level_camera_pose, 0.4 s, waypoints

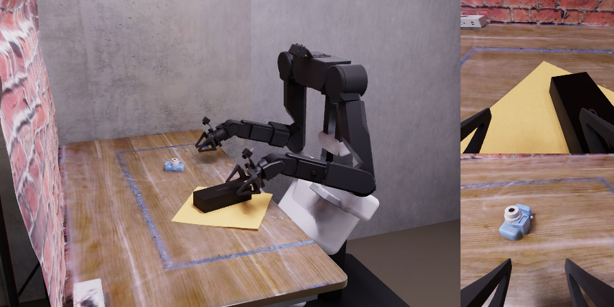R -137 716 2040, -84 48 -24, -26 1 96, 60. L 15 689 1553, -85 38 -35, -38 0 92, 99. Camera 791, 0 34 94, 100 0 0
R466679760416548476474501596060 L504672638415538465462500592099

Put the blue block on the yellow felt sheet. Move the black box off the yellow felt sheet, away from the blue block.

R474678799430571495493500600062 L501672656432562460449499586099
